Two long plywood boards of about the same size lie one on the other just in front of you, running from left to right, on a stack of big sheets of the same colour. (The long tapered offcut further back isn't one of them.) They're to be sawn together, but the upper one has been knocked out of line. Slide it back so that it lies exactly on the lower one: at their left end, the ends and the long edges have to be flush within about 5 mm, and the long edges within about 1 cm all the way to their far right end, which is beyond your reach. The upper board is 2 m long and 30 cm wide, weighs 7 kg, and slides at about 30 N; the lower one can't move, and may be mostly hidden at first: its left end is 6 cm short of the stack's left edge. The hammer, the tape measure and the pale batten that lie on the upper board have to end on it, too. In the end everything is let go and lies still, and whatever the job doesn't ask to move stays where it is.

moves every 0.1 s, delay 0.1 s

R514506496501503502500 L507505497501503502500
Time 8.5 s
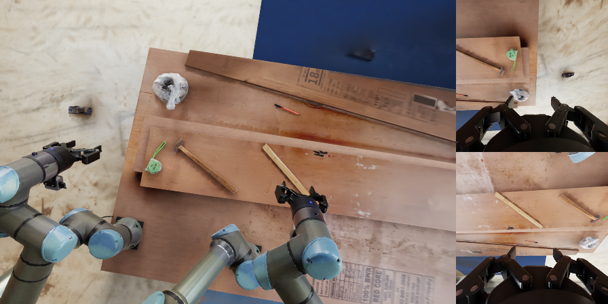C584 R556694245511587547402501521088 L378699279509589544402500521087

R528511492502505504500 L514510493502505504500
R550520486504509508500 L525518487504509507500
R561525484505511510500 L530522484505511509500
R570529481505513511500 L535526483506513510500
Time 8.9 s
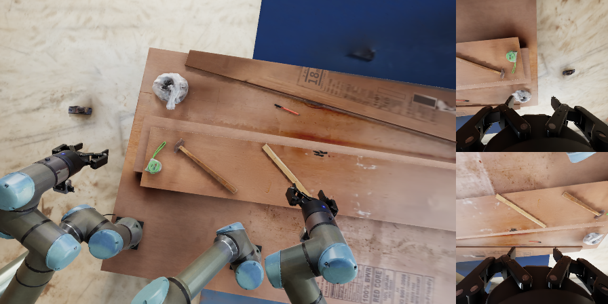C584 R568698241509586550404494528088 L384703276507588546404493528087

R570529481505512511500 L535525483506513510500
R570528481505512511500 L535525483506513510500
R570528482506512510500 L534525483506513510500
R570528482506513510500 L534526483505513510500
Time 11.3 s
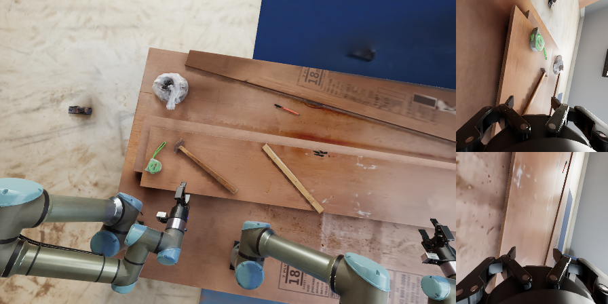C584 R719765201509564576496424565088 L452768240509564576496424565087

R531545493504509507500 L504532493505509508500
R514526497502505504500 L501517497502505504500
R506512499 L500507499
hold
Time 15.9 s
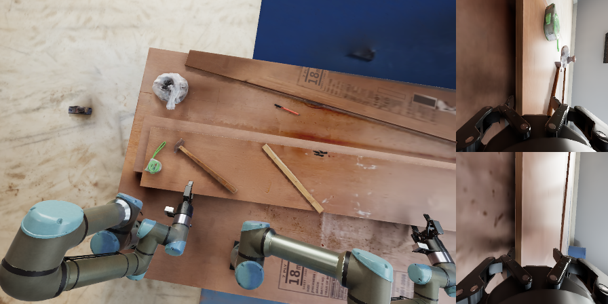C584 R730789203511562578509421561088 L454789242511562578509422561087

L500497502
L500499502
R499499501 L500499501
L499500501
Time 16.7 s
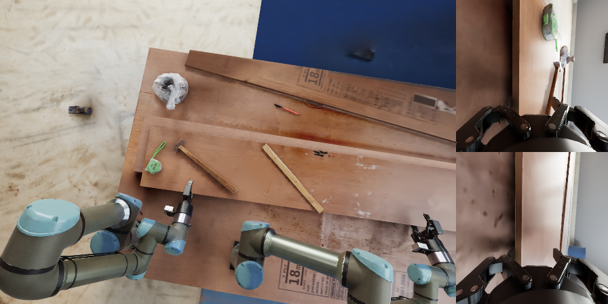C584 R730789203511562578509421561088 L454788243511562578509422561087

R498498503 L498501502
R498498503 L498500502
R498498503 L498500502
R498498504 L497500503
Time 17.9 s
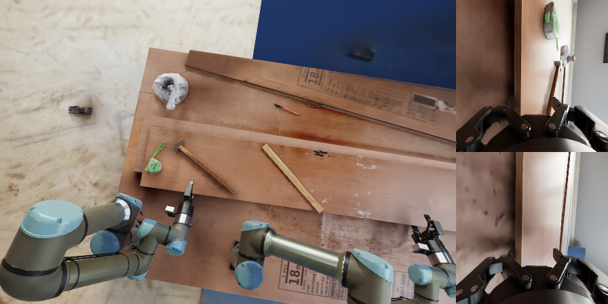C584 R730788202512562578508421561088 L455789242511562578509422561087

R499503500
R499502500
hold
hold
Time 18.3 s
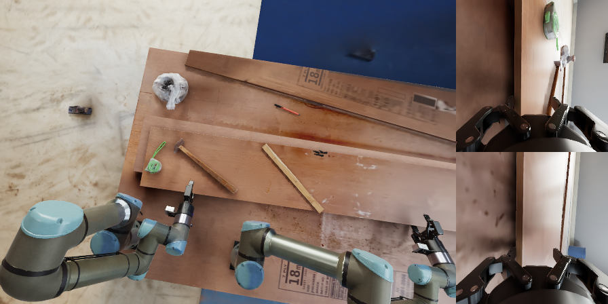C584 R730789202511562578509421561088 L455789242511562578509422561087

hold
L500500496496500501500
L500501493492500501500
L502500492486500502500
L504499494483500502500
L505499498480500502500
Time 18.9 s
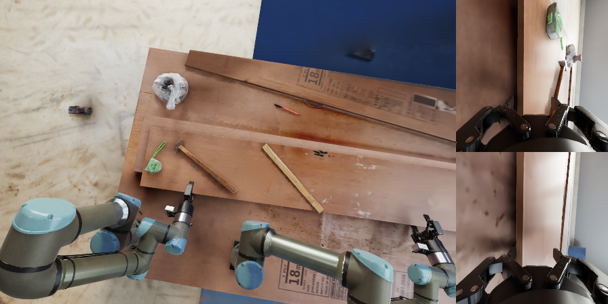C584 R730789202511562578509421561088 L455789240510571570510429570087

L505500500480500502500
L505502503480500502500
L505504503481500502500
L504505503484500502500
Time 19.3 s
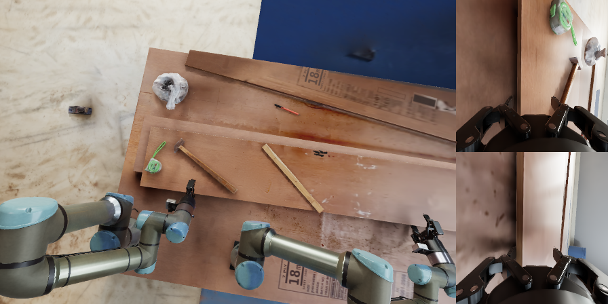C584 R730789202511562578509421561088 L456790241507587550512450586087

L503504503487500502500
L502502502493500501500
hold
hold
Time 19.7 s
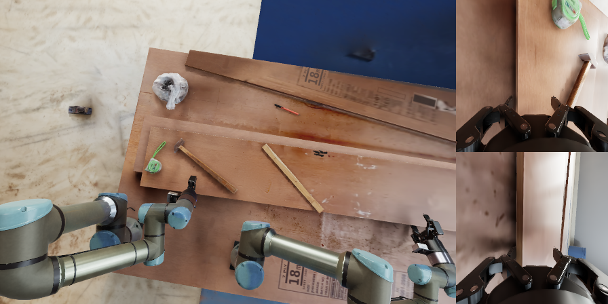C584 R730789202511562578509421561088 L457791242505593537513463592087

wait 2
R500499500
R500499500 L501501501
R500498501 L501501502
R501498501 L501500502
R501498501 L500499502
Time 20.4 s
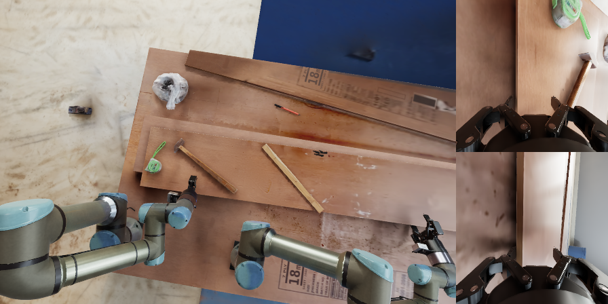C584 R730789202511562578509421561088 L457792242505593537513463592087

R501497501 L500498502
R500498501 L499498502
R499498501 L499498502
R499498501 L499498502
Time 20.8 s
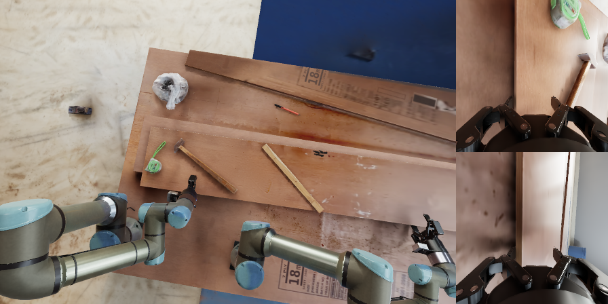C584 R730789203511562578509421561088 L457792242505593537513463592087

R499498502 L498499502
R499498502 L498499502
R499498502 L498499502
R499498502 L498498502
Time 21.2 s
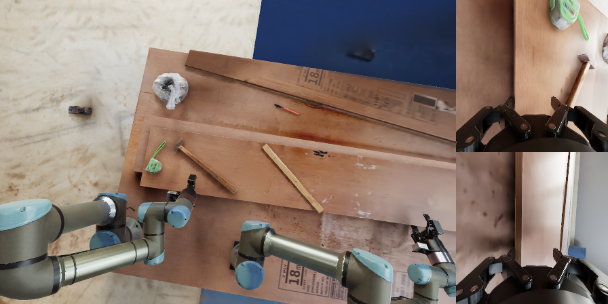C584 R729789203511562578509421561088 L456791243505593537513463592087

R499497502 L498498502
R498497502 L497498503
R498497503 L497499503
R498496503 L497499504
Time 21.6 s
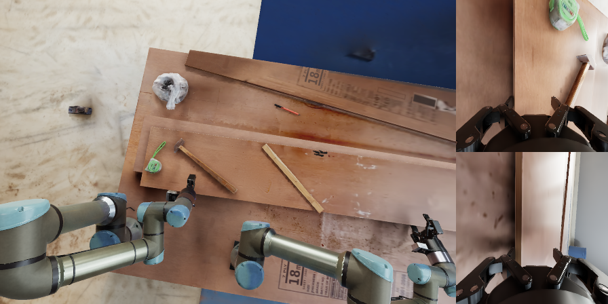C584 R729789203511562578509422561088 L456791243505593536513463592087

R498496504 L496499505
R498496504 L495498506
R498496504 L494498506
R500500500 L500500500
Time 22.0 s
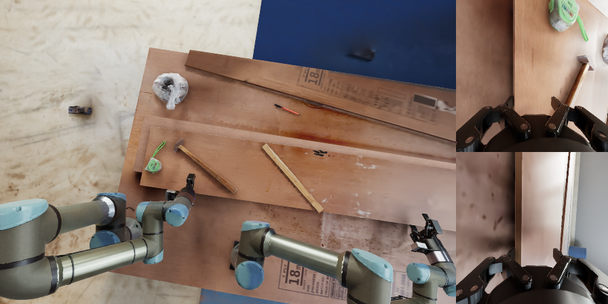C584 R729789204511562578509422561088 L455791244506593536513463592087

R500500500 L500500500
L503501497
L503500498
hold
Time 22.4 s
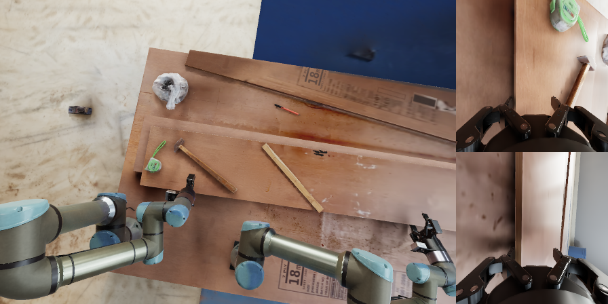C584 R728789204511562578509421561088 L455791243505593537513463592087

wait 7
R500499499
R500498498
R500497499
R499497500
R499497501
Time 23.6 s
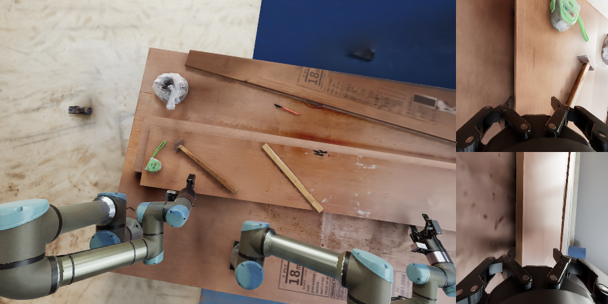C584 R729789203511562578509421561088 L455791243505593537513463592087

R499496501
R499496502
R498496502
R498497502
R498497502
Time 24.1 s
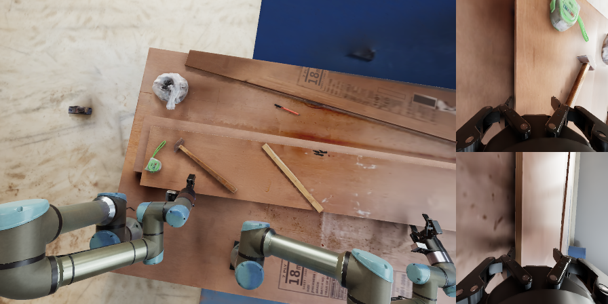C584 R728789203511562578509421561088 L455791243505593537513463592087

R499497502
R498497503
R499497502
R499497502
R499497502
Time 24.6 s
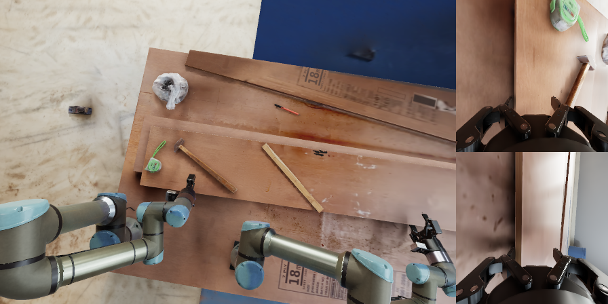C584 R728789203511562578509421561088 L455791243505593537513463592087

R499497502
R499497502
R499497502
R500497502
R500497502
R500497502
R500497502
R500497502
R500497502
R500497502
R500496502 L500500501
R500496503
R500495503
R500495504 L500500501
R500495504 L500500502
R500494505 L500499502
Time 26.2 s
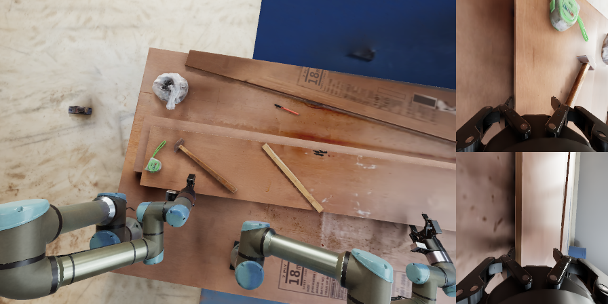C584 R728789203511562578509421561087 L455791244505593537513463592087

R500500500 L500500500
R500500500
R501501500
R501504496
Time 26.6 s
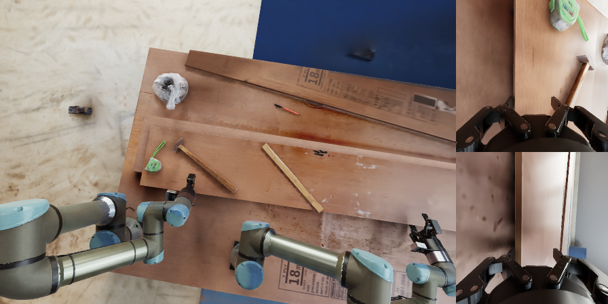C584 R728789203511562578509422561088 L456791244505593537513463592087

R501504496
R500504497
R500503499
R500502499
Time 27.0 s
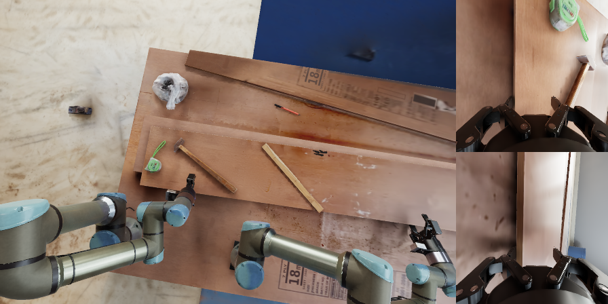C584 R728789203511562578508421561088 L455791244505593537513463592087

R500502499
R500503499
R500502499
hold
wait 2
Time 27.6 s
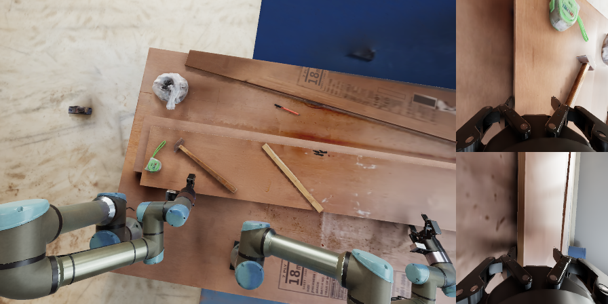C584 R728790203511562578509421561088 L455791244505593537513463592087

R500499500
R500499502
R500498503 L500501500
R501497503
R500497503
R500497502
R498498502 L500500501
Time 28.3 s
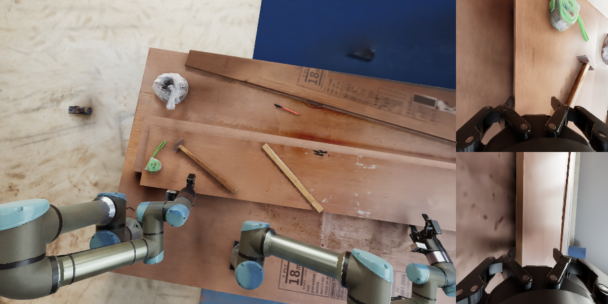C584 R728789203511562578509421561088 L455791244505593537513463592087

R499497502
R498497502 L499500501
R499497502 L499499501
R499497502 L499499502
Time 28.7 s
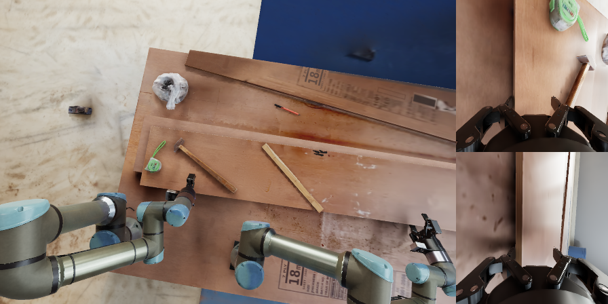C584 R728789204511562578509421561088 L455791244505593537513463592087

R499497502 L498499502
R498497502 L498499502
R498497502 L498499503
R499497502 L498499503
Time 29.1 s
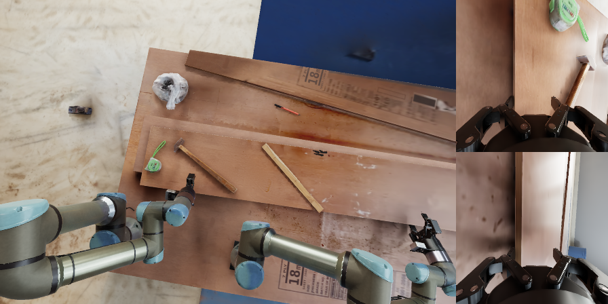C584 R727789204511562578509421561088 L455791244505593536513463592087

R499497502 L498499504
R498497503 L497499504
R498498503 L497499504
R498498503 L496499504
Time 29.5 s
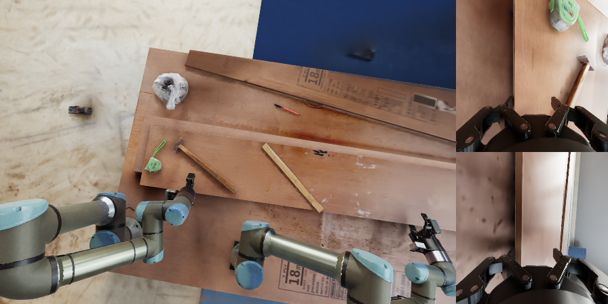C584 R727789204511562578509422561088 L455791244506593536513464592088

R498498503 L496499504
R497498503 L496499504
R498497503 L496499504
R498497503 L496499504
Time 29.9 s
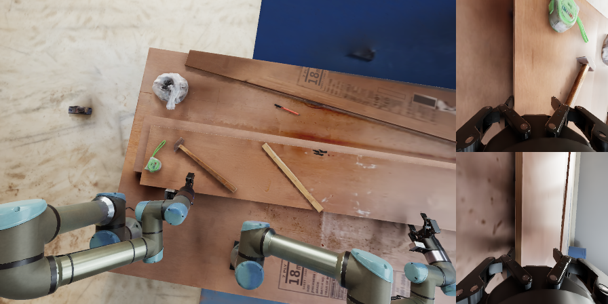C584 R726789204511562578509421561088 L454791245506593536513463592088

R498497504 L495499505
R497497504 L495499505
R497497504 L496499504
R498497504 L496500504
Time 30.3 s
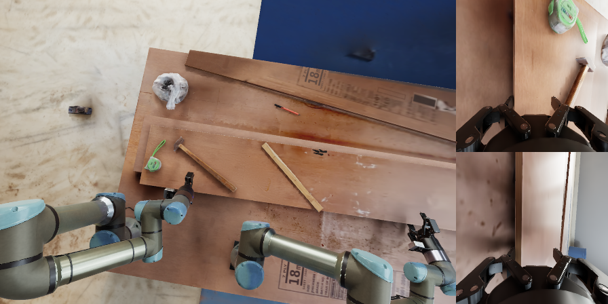C584 R726789204511562578509422561088 L454790246506593536513463592088

R498497504 L496500504
R498497504 L496500504
R497497504 L495499504
R500500500 L500500500
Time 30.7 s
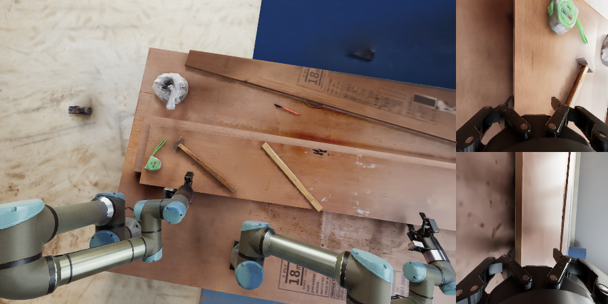C584 R725789205511562578509422561088 L453790246506593536513463592088

R500500500
R507500497 L505501496
R506500497 L504501497
R504500498 L503500498
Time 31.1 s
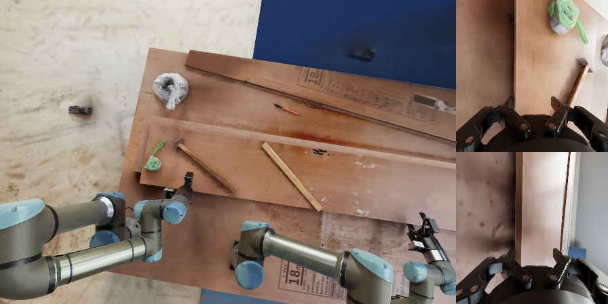C584 R726789204511562578509421561088 L453791245505593536513463592087

hold
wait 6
R501501497 L500493499499500499500
R501501495 L500486498
R503500492 L505472496
